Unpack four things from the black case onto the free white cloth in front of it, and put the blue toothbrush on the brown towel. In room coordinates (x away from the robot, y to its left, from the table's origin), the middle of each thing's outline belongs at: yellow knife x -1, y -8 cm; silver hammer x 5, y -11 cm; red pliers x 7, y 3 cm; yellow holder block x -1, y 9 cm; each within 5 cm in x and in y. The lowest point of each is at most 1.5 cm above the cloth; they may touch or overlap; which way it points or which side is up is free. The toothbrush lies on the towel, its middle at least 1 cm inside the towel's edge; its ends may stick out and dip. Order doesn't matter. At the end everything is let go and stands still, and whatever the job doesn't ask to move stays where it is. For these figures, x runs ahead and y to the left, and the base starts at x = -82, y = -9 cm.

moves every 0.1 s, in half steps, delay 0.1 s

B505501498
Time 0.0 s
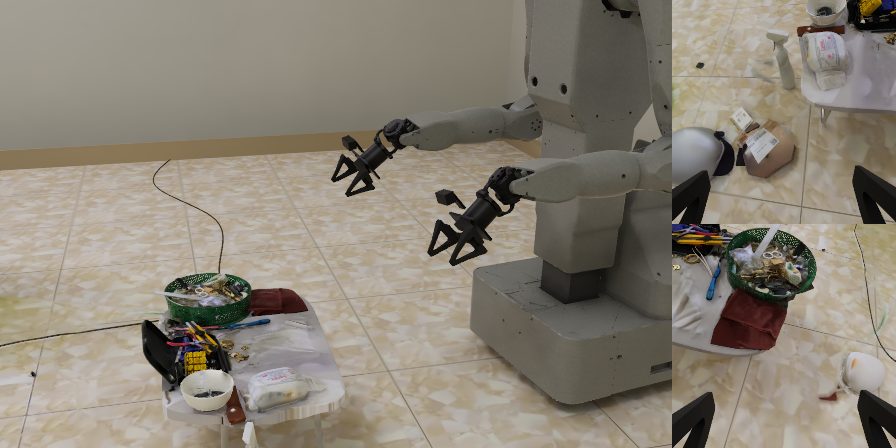C520 R502664770426562476459486590089e644630822 L555663638432563462464517592089e691630702 E500553

R501504498 L501496492 B510502498
R501504498 L502496490 B514503498
L500496494 B518504497
L500498496 B519505497
B520505497
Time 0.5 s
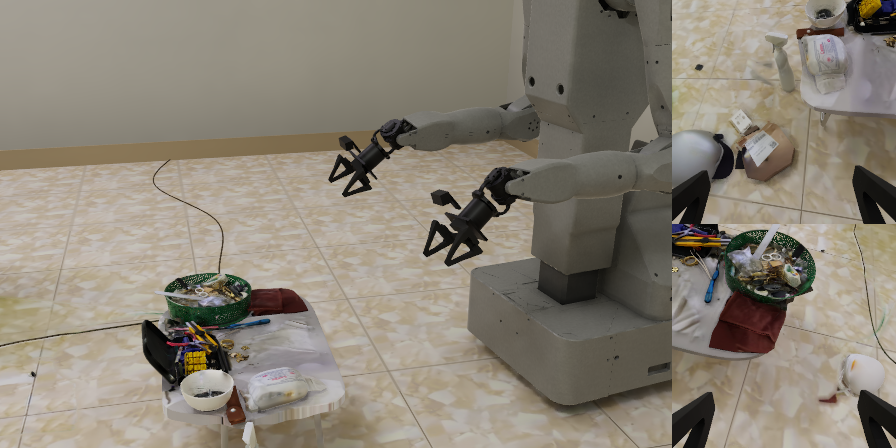C520 R500664770426562476460486590089e642630821 L552663637432563462464517592089e689630701 E500553

B520505497
B520505497
B520505497
B520505497
B520505497
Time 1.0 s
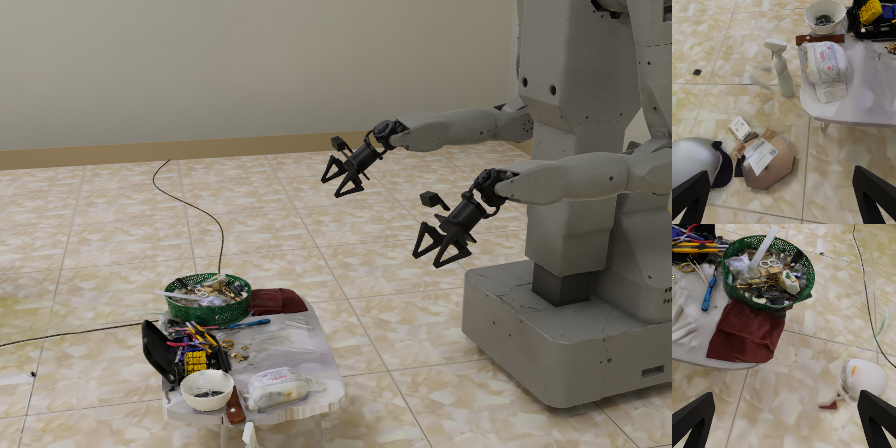C520 R494664767425562477460486591089e636630817 L545663634432563463465517592089e682630697 E500553

B520506497
B520506497
B519506497
B519506497
B519505497
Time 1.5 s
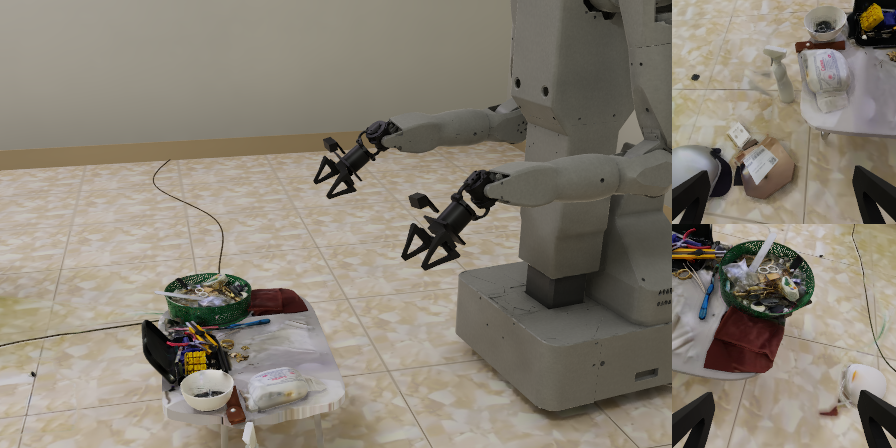C520 R489664765425562478461486591089e632630814 L539663632431563463466517592089e677630693 E500553

B520505497
B520505497
B520505497
B520506497
B520506497
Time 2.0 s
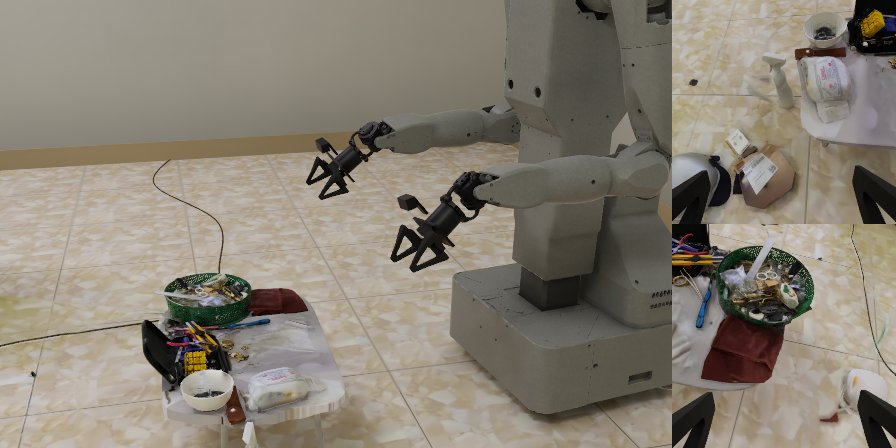C520 R484664763425562478462486591089e627630811 L533663630431563464467517593089e672630690 E500553

B520506497
B520505497
B520505497
B520505496
B520505497
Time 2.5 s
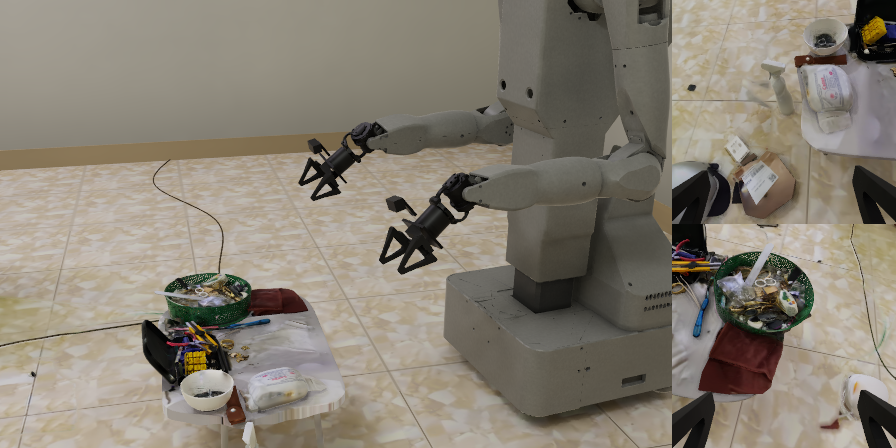C520 R479664761425562479462486592089e622630808 L527663627431563464467517593089e666630686 E500553

B520506497
B520506497
B519506497
B519505497
B519505497
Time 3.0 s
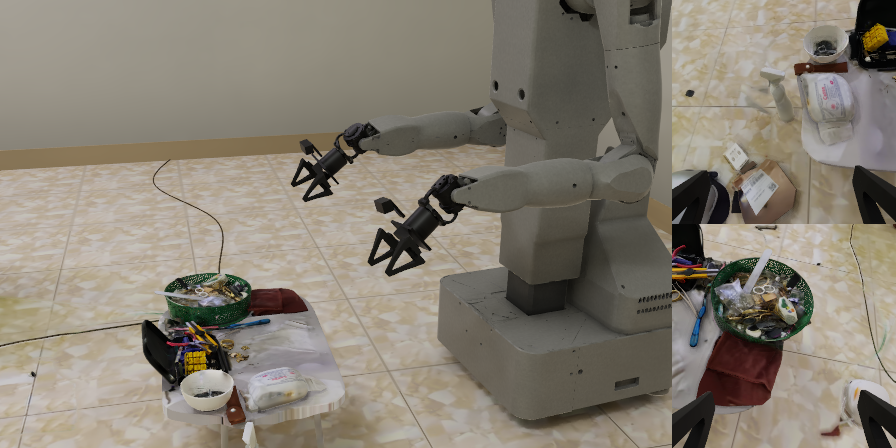C520 R474664759425562479463486592089e617630805 L521663625430563465468517593089e660630683 E500553

B520505497
B520505497
B520506497
B520506497
B520506497
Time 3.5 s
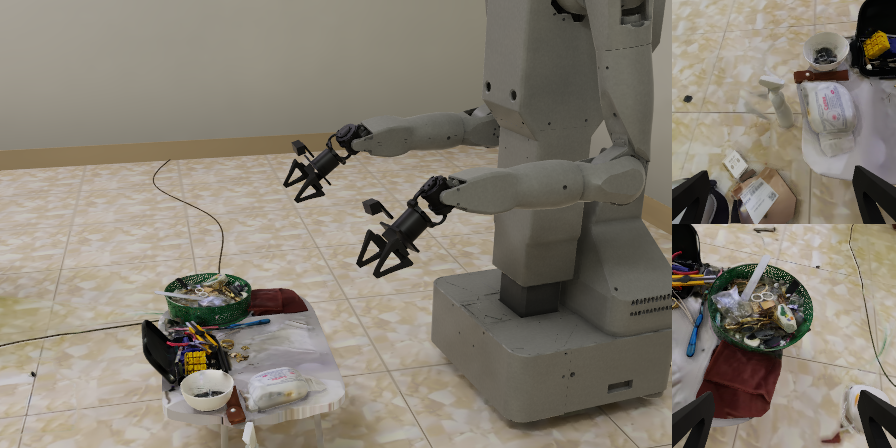C520 R468664757425562480464486592089e612630802 L514663622430563465469517593089e654630679 E500553

B520505496
B520505497
B520505497
B520505497
B519506497
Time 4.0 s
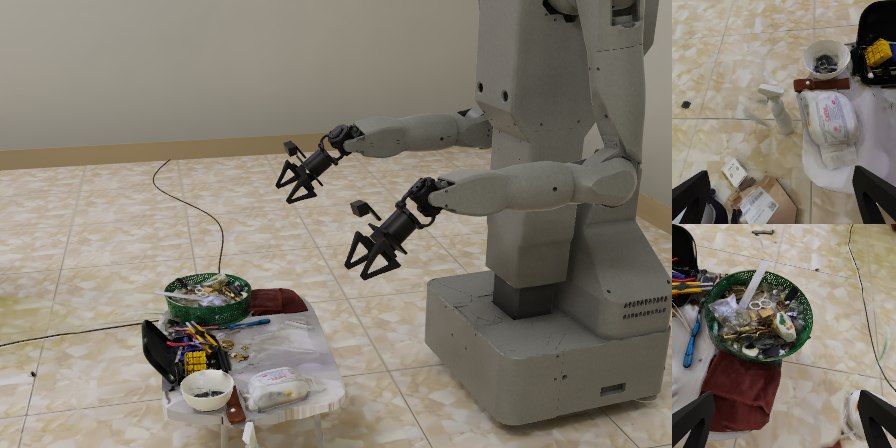C520 R463664755424562480465486592089e608630799 L508663620430563466469517594089e648630676 E500553

B519506497
B519506496
B520506497
B520505497
B520505497
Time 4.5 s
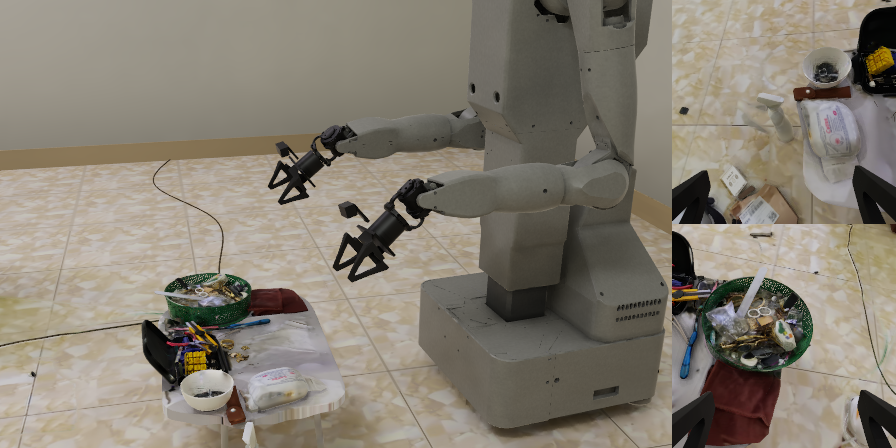C520 R458664753424562481465486593089e603630796 L502663618430563466470517594089e643630673 E500553

B520505497
B520505497
B520506497
B520506497
B520506497
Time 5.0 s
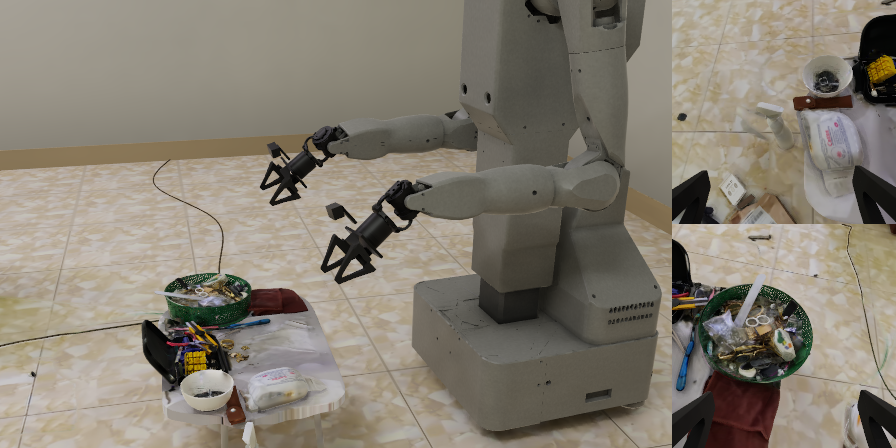C520 R452664751424562482466486593089e597630793 L495663615429563467471517594089e636630669 E500553

B519506497
B519505497
B519505497
B520505497
B520505497
